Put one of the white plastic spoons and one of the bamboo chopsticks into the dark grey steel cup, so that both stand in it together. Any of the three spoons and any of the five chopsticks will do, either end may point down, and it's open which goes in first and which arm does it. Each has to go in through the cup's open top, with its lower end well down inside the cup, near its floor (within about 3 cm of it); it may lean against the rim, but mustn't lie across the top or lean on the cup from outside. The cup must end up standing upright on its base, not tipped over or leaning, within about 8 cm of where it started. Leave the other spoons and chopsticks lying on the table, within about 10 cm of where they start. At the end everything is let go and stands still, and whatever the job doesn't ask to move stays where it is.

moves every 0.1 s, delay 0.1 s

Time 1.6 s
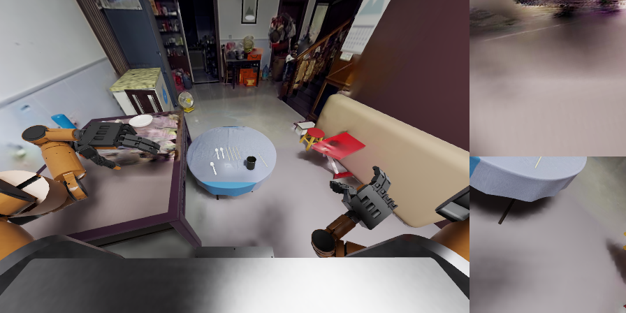C545 R636636341499561579400498501150e639630250 L373615367500600498573501568151e343611321 E500545

B522497491
B522496491
B522496492
B522496492
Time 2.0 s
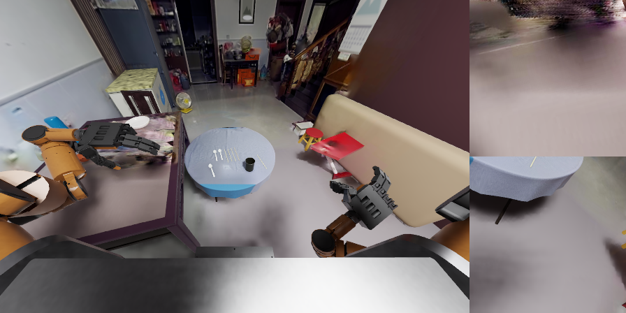C545 R635637338499561579400498500150e639631246 L372616362500600498573501569151e342612316 E500545

B522497492
B522497492
B522497492
B522497492
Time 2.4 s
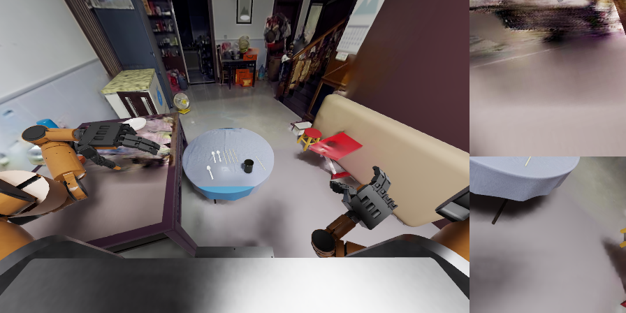C545 R636636340498561579400498499150e640630248 L372615361500600498572501569151e343611315 E500545

B522497491
B522497491
B522496492
B522496492
